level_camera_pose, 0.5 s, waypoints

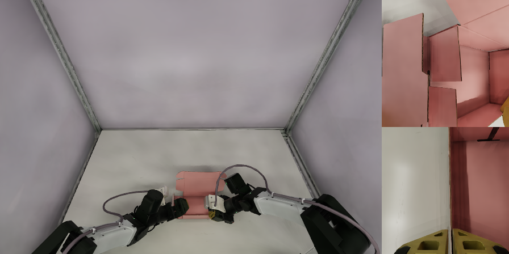R 89 816 298, -67 74 -3, -2 2 100, 1. L -47 810 322, 61 63 47, 71 -70 2, 88. Camera 861, 0 71 70, 100 -1 0
R522704324433574497498502600001 L488702330561563547571430502088

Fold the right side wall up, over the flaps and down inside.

R522705325437577499499501600000 L490699333561562550571429502072
